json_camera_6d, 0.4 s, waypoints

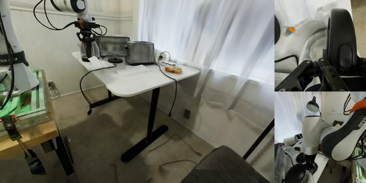R -405 -379 910, -12 78 62, -94 12 -33, 42. Camera 273, 5 -87 -49
{"arm": {"position": [-0.405, -0.379, 0.910], "rotation": [0.328, 0.617, -0.715, -0.937, 0.119, -0.328], "gripper": 0.042}}

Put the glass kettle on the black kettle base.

{"arm": {"position": [-0.395, -0.409, 0.892], "rotation": [0.329, 0.618, -0.714, -0.937, 0.120, -0.328], "gripper": 0.001}}
